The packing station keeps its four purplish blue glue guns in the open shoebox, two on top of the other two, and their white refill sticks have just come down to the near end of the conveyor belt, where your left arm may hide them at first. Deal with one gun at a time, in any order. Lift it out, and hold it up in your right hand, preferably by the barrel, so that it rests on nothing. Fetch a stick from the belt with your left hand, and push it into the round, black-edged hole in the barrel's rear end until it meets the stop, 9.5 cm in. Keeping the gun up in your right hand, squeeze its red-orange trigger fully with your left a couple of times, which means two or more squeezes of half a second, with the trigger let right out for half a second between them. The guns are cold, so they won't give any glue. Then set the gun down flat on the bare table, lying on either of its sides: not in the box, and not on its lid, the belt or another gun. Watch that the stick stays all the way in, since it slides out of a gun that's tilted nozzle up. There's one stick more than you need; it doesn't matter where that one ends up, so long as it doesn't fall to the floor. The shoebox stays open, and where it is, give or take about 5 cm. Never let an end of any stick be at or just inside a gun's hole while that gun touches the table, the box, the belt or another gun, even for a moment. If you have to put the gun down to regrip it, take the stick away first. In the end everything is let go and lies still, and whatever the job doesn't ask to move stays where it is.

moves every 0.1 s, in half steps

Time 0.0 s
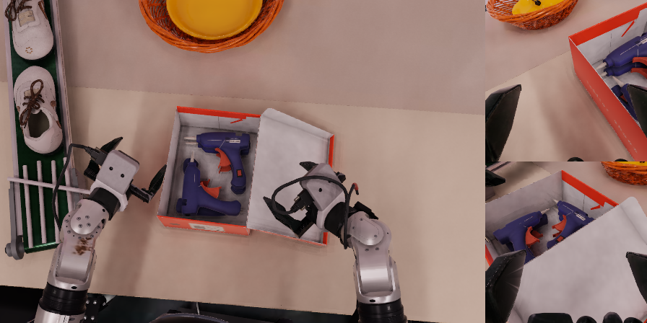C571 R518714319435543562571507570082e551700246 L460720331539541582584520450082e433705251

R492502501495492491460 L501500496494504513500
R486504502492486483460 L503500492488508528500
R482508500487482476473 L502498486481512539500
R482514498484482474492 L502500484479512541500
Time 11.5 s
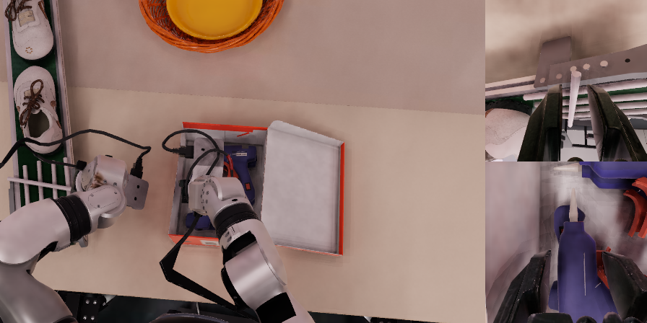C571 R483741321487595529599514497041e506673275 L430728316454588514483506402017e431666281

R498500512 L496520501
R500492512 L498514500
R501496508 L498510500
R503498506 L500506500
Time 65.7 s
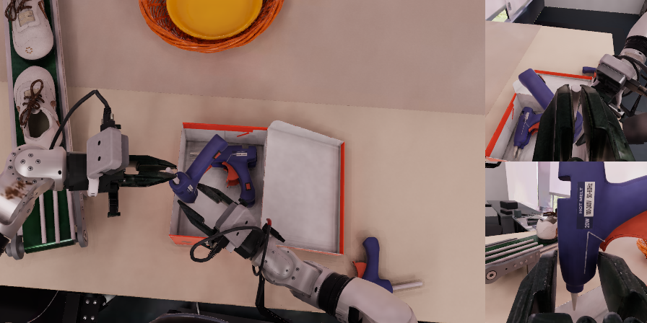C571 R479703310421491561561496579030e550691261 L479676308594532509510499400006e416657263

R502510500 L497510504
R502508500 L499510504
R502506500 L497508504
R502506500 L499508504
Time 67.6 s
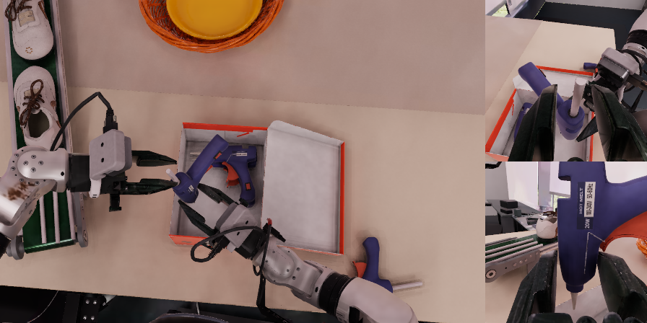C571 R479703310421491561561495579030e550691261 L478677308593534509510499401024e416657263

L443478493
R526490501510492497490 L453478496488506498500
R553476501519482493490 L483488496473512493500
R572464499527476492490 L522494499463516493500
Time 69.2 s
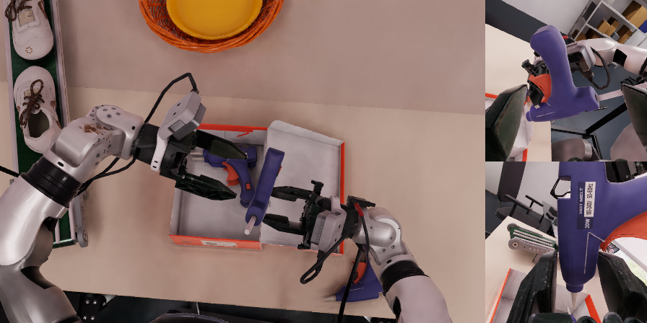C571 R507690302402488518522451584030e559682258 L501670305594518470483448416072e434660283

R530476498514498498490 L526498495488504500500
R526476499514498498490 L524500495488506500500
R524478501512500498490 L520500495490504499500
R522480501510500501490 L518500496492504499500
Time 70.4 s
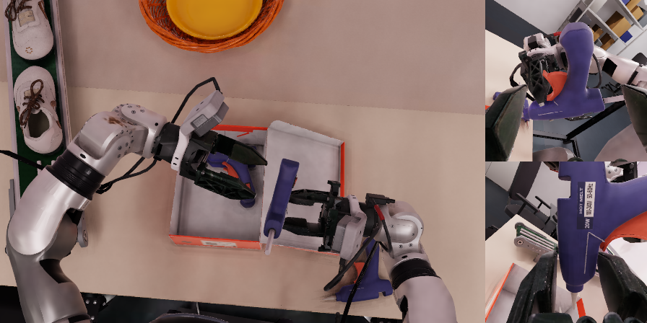C571 R512686299401489510514441579030e560681257 L507670304593512464479438424072e440663286

R509492509 L502502498
R507492507
R504496503
hold
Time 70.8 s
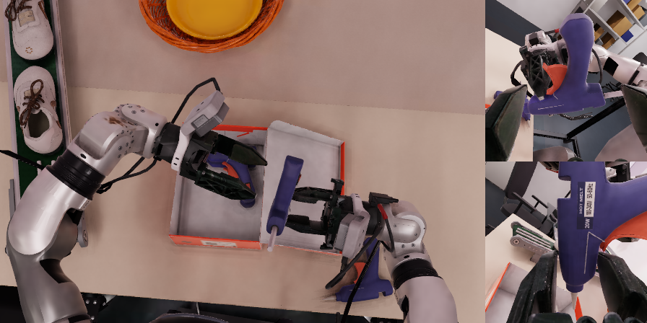C571 R513685300401489512516441579030e561681257 L507670304593513464479438424072e440663286

hold
hold
L517502492
L530504484
L537502477
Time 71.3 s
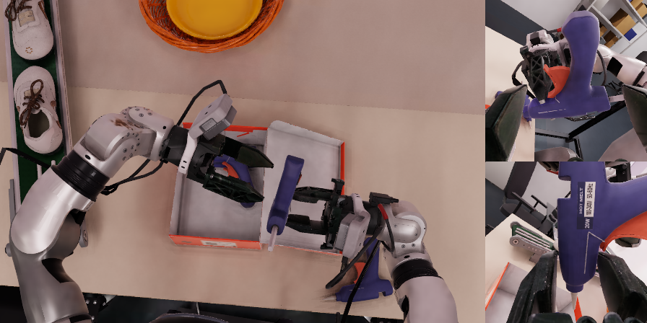C571 R513685300401488512517440579030e561681257 L510671303592514465480439423072e441663286

L528500482
L522500485
L519498487497502496500
L519498487
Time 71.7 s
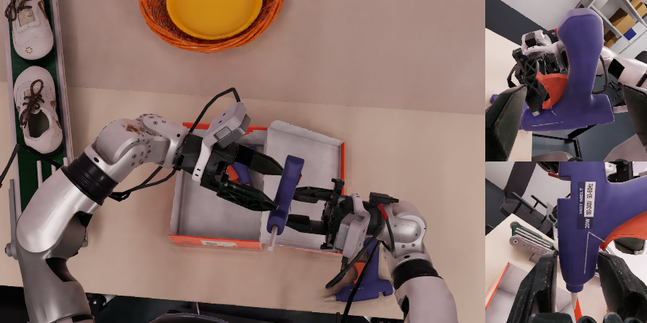C571 R513685300401488512517440579030e561681257 L514671300592514464480439424072e442665287

L517498490
L515498490e510518503
L513498490e510520503
L513498490
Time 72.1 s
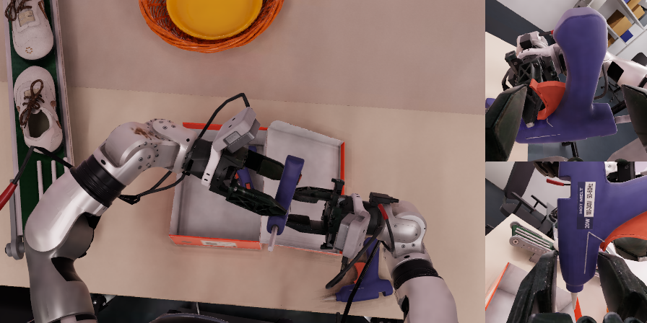C571 R513685300401488512517440579030e561681257 L517672299592513464479438425072e444667287

L505498495500502500460
L503500496500502500460
L500500498498502500460
L499496496500502498461
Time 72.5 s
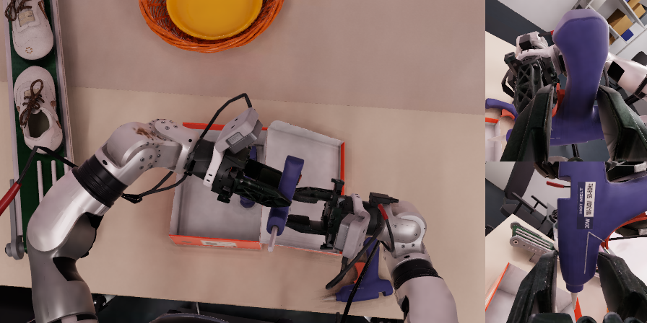C571 R513685300401488512517440579030e561681257 L517672298592513463479438424030e444667287

L500498498500500500471
L500498498500500498472
L500498498500500498472
hold
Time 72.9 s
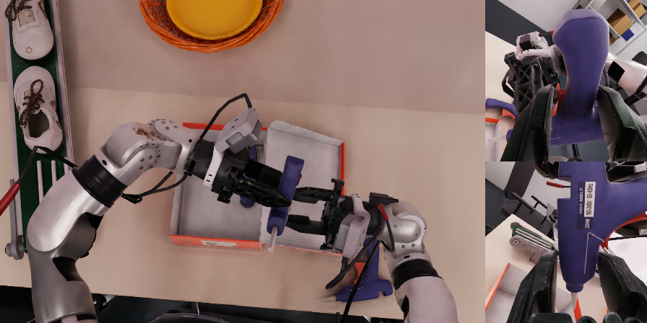C571 R513685300401488512517440578030e561681257 L517672298592513463479438424030e444667287

hold
hold
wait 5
L500498500500502500540
L502498500500502500540
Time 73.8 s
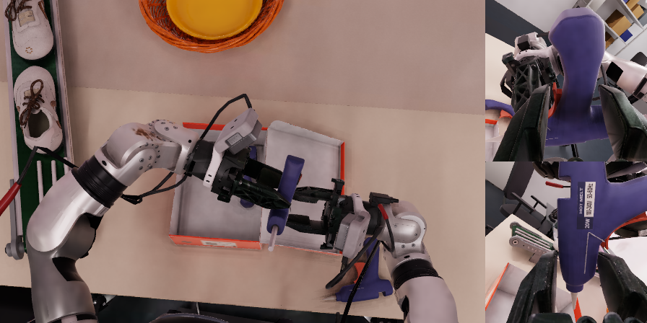C571 R513685300401488512517441579030e561681257 L517671298592512463477438425045e444667287

L500502500500500502537
L500504502501498504517
L499504504
hold
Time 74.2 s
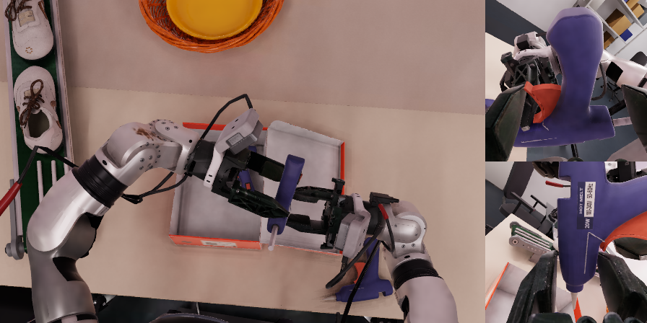C571 R513685300401488512517441579030e561681257 L517671298592513463478438425072e444667287

hold
hold
hold
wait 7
L502500500500500500460
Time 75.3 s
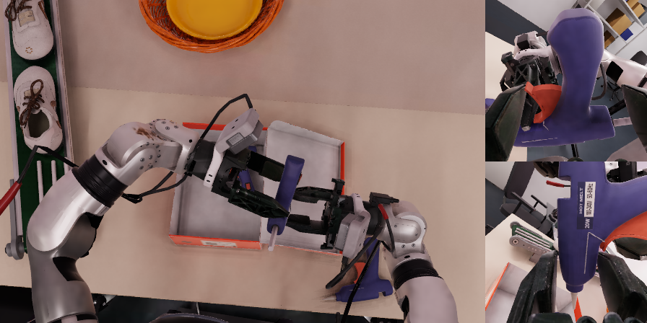C571 R513685300401488512517440578030e561681257 L517671298592513463479438425065e444667287

L500500500500500500460
L500498498500500498460
L501496496500502498461
L502498498500500498471
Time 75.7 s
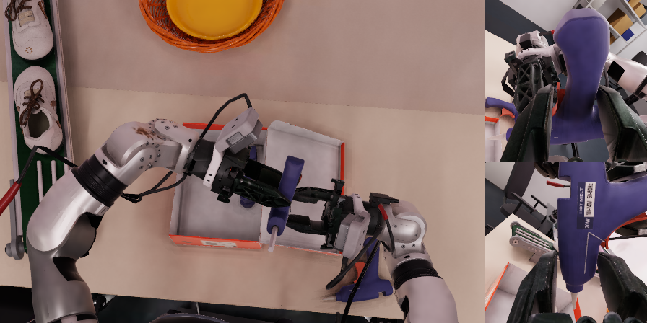C571 R513685300401488512517440578030e561681257 L517672298592514463479438425030e444667287

L502498498500500498472
L502498498500500498472
hold
hold
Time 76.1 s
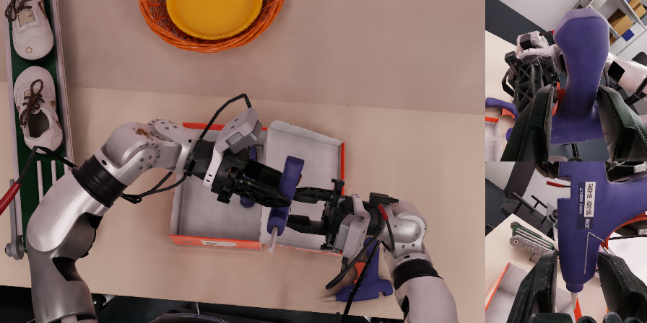C571 R513685300401488512517440578030e561681257 L517672298592513464479438425030e444667287

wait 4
L500498498500502500540
L500498500500502500540
L500502500500500500537
L497506506501496504517
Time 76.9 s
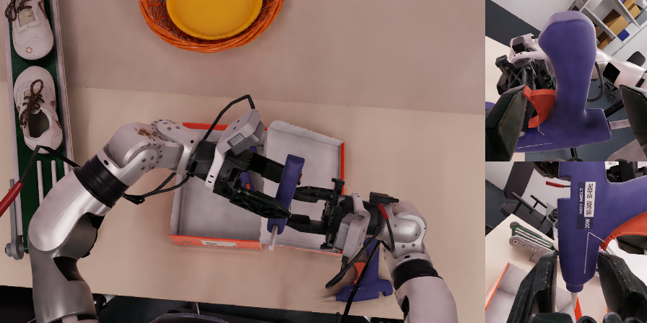C571 R513685300401488512517441579030e561681257 L518671298592512462477438425070e444667287

L497506506
L496504503
hold
hold
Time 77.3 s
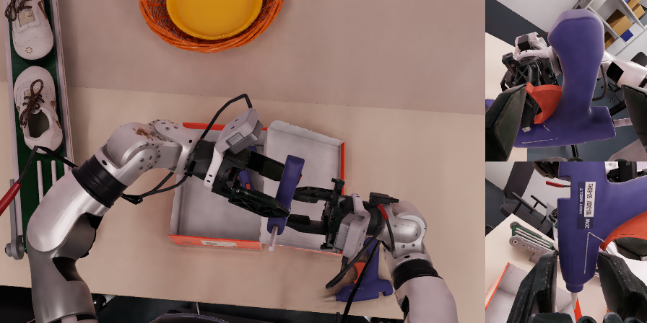C571 R513685300401488512517441579030e561681257 L517671298592513463479438425072e444667287

L477498509
L454494518
L431494529
L426494532
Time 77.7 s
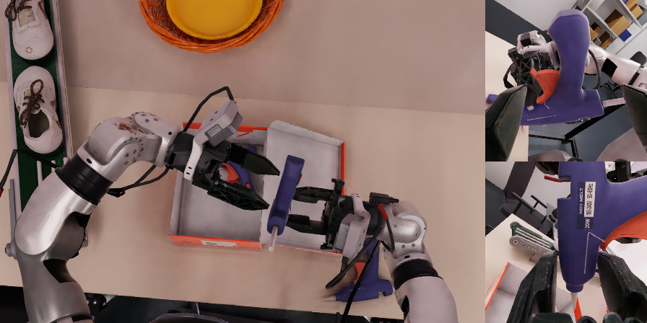C571 R513685300401488512517440579030e561680257 L509670301592512463478438425072e441665286

L441498526
R491508495491500491490 L460506515513504508500
R485518492482500482490 L473512508528508514500
R476528485477500475490 L470522502539510519500
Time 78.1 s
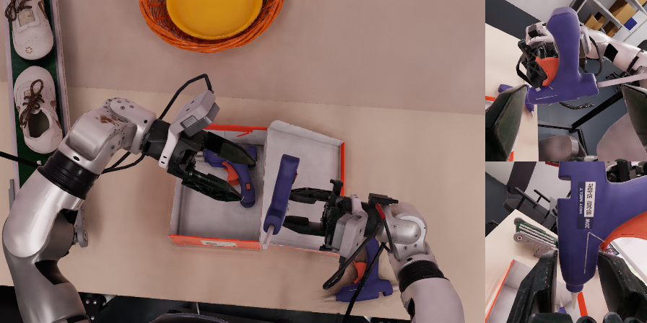C571 R513686300401493513515443581030e562679256 L503669303591517462478443421072e439662285

R471532482475500475490 L466532498541512521500
R469534480474500473490 L461542491539514523500
R467536480474500473490 L458546485540516525500
R465538480476500473490 L449554482538516525500
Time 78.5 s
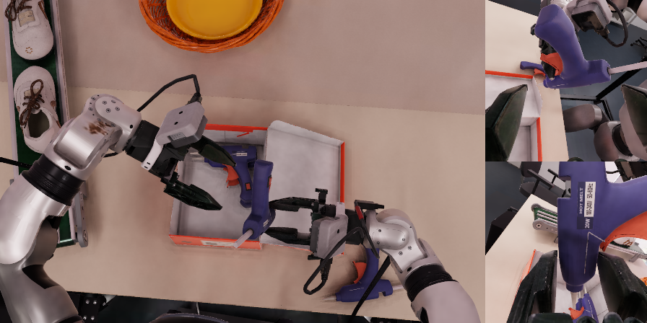C571 R507692297402513514506455589030e565672254 L495676302584540463478462410072e434660283

R463538479476500473490 L445560481538516525500
R461538479478502473490 L443566479536516526500
R463538479478502473490 L443566477534518526500
R474528483485502480490 L459548483525514519500
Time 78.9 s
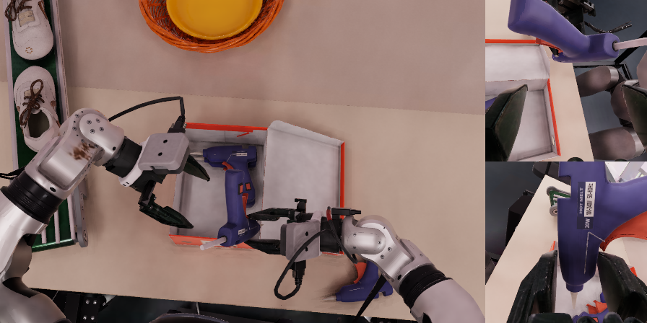C571 R501698294405529512501465594030e566667254 L485686299574558466474478406072e427660278

R474528485485502480490 L455546484523514519500
R470530486485502478490 L447552483525514521500
R474526485487500481490 L452546486520512517500
R470530484487500479490 L450544488521514519500
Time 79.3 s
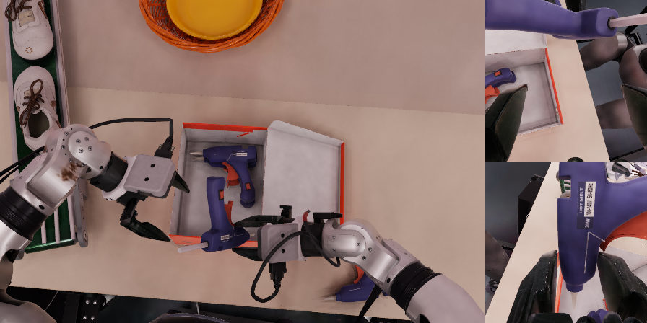C571 R497701292409540510498472596030e565665255 L477692297566568469470486406072e423660274

R465532482487500478490 L442546489523516521500
R470526484489500481490 L449540493521512519500
R472530484487502479490 L446540491521516519500
R468532484487502478490 L440544490523518521500
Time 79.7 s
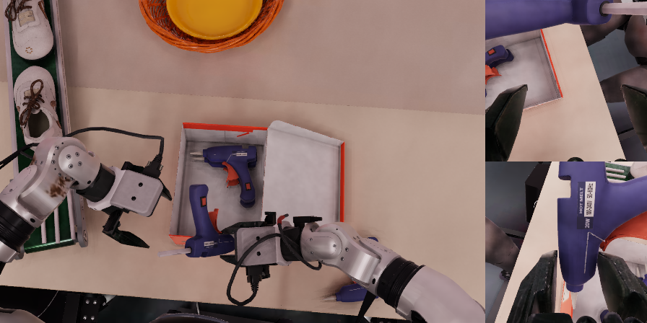C571 R491707290415553507495479598030e563664259 L468699295555580474462496408072e420659269

R468526484487500481490 L444538491518512518500
R470528484487504479490 L444538491519516520460
R468532484487504478490 L438542492521518521460
R472526484489502481490e475508527 L445538493517514520460
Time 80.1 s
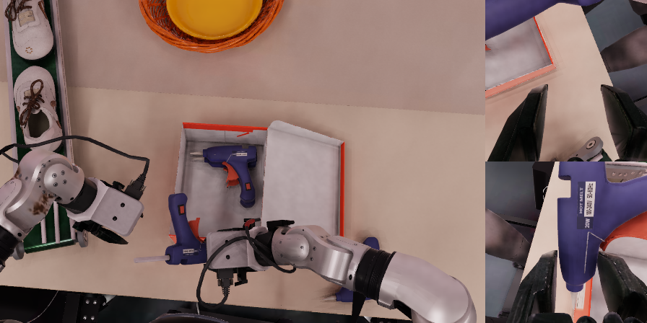C571 R485712287423564504494487599030e558664265 L458705294543588480454503411033e417658264

R472530486489504479490 L442538491519516520478
R466530490491506475490 L436540492521518521490
R470522490491502481490 L444534491516514518500
R473528491491504479490 L445534493517518520500
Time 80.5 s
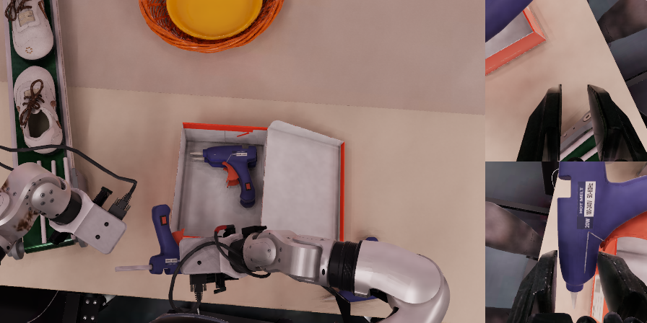C571 R480716284431572500493493600030e552665271 L449709293533593487447507416017e415657260

R465534495491508475490 L436540492521522523500
R452542490490506469490 L420542492524524529500
R457544496490510467490 L420538492526528529500
R462542501492512467490 L423532496524528527500
